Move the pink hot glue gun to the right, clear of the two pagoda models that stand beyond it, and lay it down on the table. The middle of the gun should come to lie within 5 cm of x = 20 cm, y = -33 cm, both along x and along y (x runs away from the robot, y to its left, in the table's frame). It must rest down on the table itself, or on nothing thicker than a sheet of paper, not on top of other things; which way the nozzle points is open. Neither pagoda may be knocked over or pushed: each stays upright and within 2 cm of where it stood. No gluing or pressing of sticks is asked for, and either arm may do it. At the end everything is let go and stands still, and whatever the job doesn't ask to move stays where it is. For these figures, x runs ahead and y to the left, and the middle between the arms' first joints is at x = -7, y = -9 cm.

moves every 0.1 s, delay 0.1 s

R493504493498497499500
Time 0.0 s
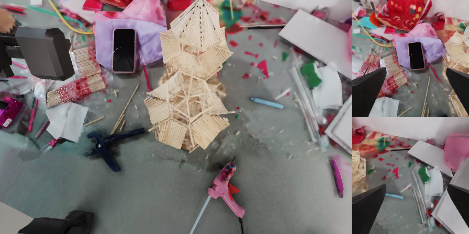C573 R598557286508563577600498491087 L443557305509563577599501488086

R485508486496494499500
R471516472493489498493
R463522463490487497493
R457526457488484496492
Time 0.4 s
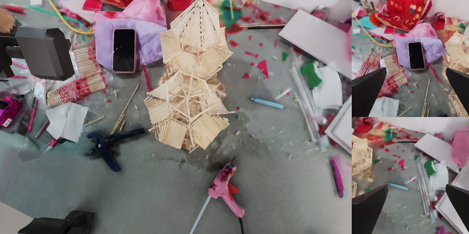C573 R587563276500570571600495505076 L443557305509563577599501488086

R457528456488484496500
R457529455488483496492
R457531455488483496500
R457533456488483495491
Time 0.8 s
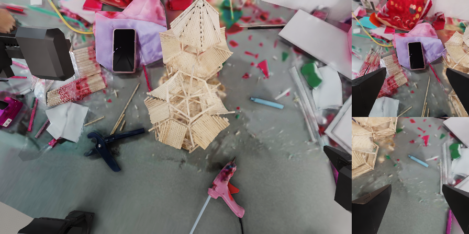C573 R570574258489581557595492529065 L443557305509563577599501488086

R458534457488483496500
R460536458488483496491
R461538458488484496500
R462542460488484496493
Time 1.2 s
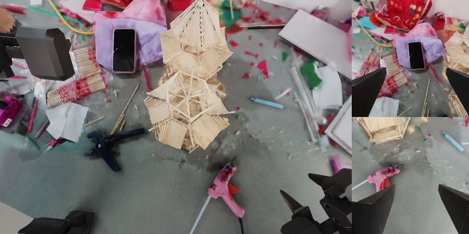C573 R553589240483590540585493552053 L443557305509563577599501488086

R464544462488484496500
R470540469489485496500
R476536475490487497500
R484527484493491498500
